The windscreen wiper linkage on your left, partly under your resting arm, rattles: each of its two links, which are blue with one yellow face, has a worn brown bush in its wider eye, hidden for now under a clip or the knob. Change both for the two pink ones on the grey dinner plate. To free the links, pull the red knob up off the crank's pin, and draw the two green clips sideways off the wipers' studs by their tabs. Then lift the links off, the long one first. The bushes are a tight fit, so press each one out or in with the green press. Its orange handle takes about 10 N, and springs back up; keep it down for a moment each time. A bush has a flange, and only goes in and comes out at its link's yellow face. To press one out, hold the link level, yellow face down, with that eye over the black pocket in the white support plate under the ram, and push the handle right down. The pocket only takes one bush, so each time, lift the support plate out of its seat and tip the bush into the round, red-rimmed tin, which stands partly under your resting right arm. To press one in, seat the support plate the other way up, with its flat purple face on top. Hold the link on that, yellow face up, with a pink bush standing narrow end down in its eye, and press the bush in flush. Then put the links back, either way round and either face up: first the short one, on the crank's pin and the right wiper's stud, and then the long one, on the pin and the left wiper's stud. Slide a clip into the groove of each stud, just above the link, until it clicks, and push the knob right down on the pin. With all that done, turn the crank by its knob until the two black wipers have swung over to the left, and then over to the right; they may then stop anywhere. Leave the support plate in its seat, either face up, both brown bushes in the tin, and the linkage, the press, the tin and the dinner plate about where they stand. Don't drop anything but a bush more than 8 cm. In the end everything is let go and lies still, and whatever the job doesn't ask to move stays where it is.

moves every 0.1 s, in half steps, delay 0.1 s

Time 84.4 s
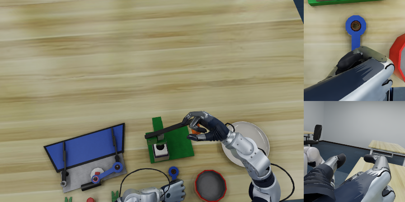C564 R520653307408483465466487593027e580693271 L516749279504596526600494507028e452715248

R511504525486510509500
R511504523488508509500
R509504520492506504500
R509502514494506502500
R507502510
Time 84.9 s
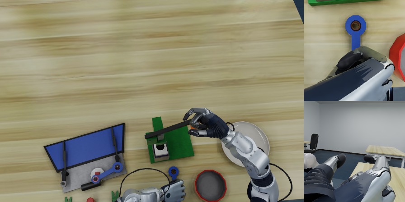C564 R521654310408476469470494595027e579694271 L516749279504596526600494507028e452715248

R506500508
R506500508
R506500508
R504500508
R504502506
